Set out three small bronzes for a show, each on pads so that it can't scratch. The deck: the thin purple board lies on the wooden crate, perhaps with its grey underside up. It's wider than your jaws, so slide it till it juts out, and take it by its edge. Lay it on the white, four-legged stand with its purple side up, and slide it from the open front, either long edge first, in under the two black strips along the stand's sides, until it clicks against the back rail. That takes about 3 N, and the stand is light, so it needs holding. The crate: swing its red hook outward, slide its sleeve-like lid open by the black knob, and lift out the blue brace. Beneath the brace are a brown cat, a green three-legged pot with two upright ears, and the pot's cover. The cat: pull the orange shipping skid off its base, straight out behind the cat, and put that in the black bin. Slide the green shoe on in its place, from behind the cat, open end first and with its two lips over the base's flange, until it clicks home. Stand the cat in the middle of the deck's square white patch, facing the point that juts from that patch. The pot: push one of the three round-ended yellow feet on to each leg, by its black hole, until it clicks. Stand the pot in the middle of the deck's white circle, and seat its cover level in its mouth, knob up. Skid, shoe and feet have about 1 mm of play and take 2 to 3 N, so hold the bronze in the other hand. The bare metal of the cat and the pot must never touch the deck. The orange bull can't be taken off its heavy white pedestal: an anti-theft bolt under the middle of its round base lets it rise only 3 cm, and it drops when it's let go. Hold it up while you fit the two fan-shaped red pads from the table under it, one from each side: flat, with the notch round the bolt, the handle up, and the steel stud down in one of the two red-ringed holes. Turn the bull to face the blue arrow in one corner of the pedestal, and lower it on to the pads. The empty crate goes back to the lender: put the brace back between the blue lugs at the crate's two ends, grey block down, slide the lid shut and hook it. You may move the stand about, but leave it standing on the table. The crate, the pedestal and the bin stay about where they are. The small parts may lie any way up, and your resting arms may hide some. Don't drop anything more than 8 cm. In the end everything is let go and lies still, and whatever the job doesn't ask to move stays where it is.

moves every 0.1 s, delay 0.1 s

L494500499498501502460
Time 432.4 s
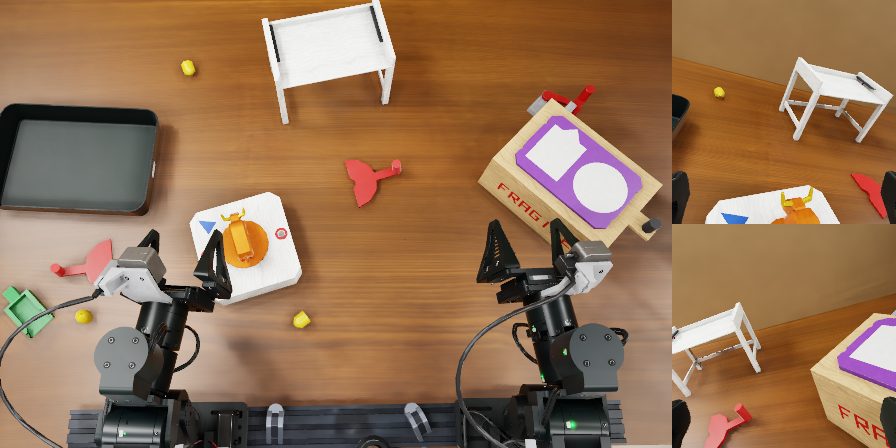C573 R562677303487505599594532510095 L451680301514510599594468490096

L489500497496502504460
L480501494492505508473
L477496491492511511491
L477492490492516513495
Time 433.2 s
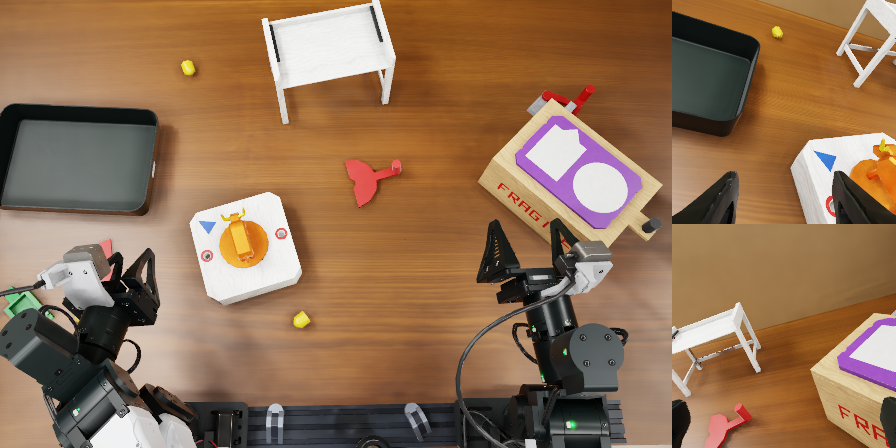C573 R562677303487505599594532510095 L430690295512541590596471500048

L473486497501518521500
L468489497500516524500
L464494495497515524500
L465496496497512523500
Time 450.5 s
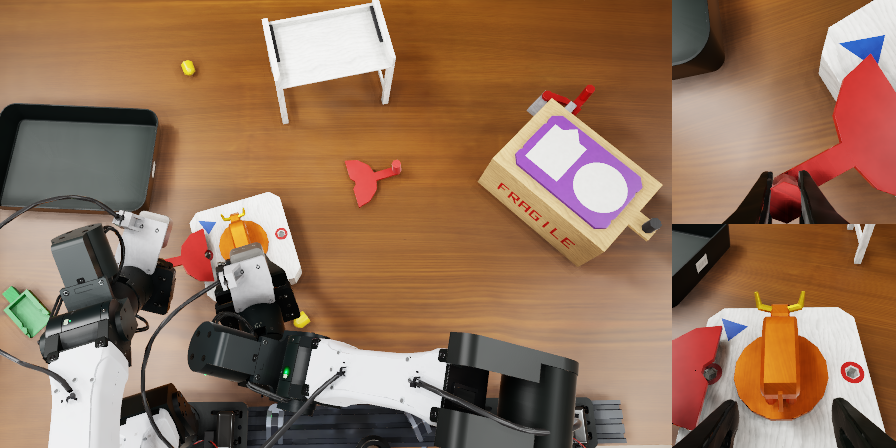C573 R468698294475550583596500529048 L433705296501584554597513478015

R493511526
R492511525500498499500
R492511522500497499500
R493510519499496499500
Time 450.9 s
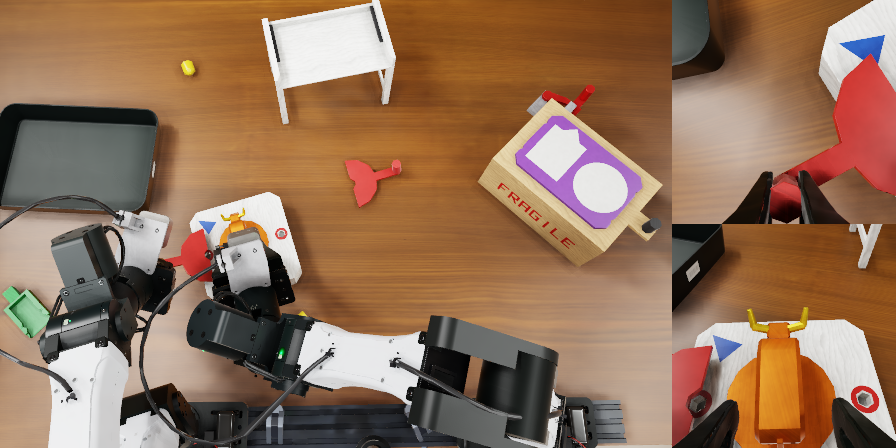C573 R466702301475549584596501528048 L433705296501584554597513478015

R494509518499497499500
R495507514499497499500
R496505511499497499500
R497502504
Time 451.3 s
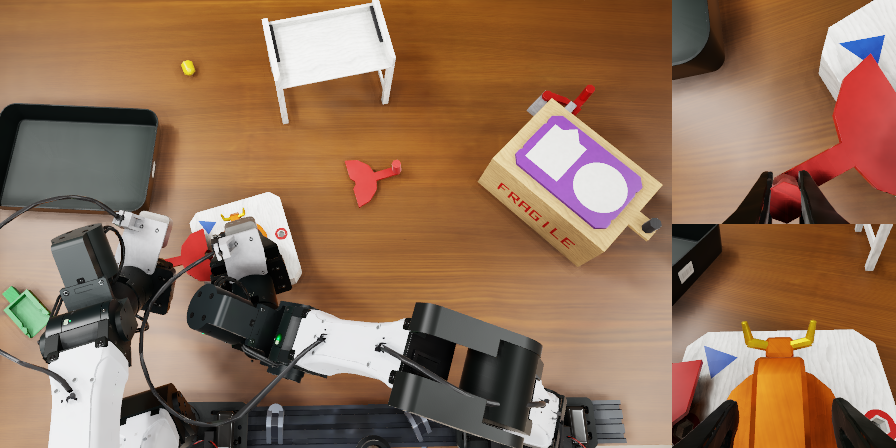C573 R465704305475549583596500529048 L433705296501584554597513478015

R497500500
R497500499
R497499500
R498499501
R499499502
R499500502500499501464
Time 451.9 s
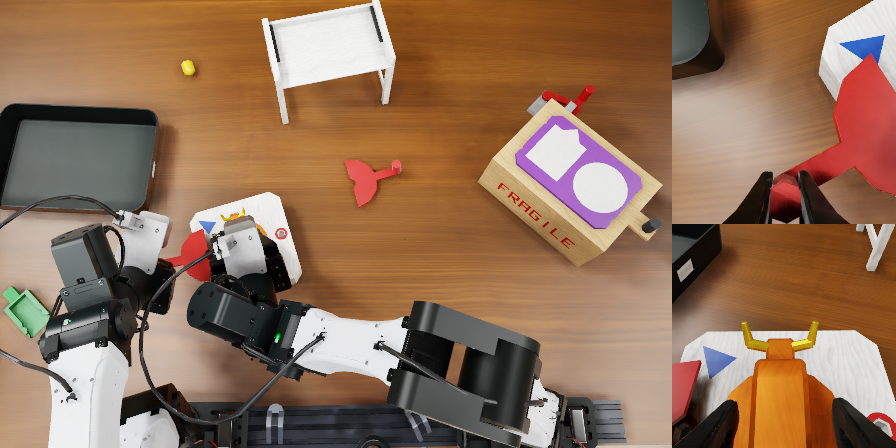C573 R465705306475549583596500529048 L433705296501584554597513478015

R499500502500499501464
R498500501500499500483
R500500501500499500488
R500500501500499500488
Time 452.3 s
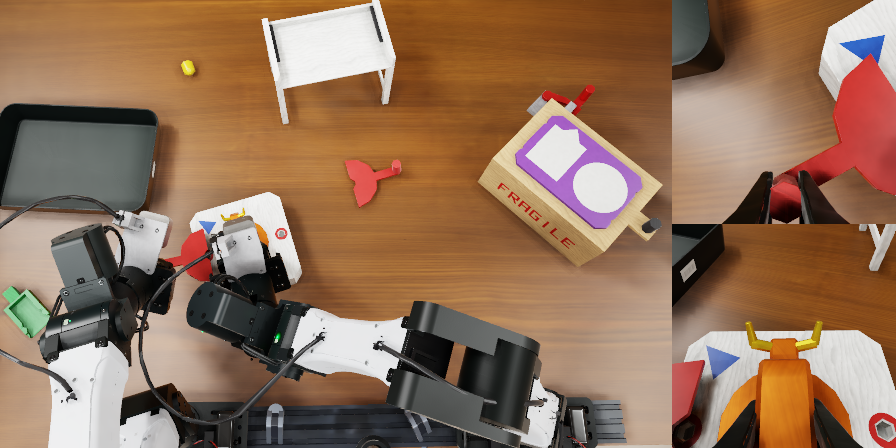C573 R464705305474549583596500530024 L433705296501584554597513478015

R500500501500499500488
R499489500501499502490
R499477500501499504490
R500472502501498503490
R500467504501498503490
R504471502500494502490
R507478501500491500490
R507484500501484500490
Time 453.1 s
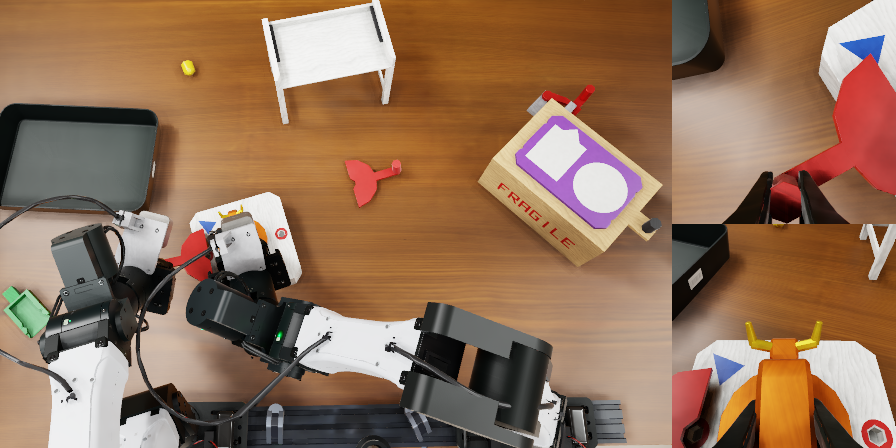C573 R464700305472549582595500532025 L433705296501584554597513478015

R506488500501479500490
R506492499501476499490
R506494499501475498490
R506501498500473497490
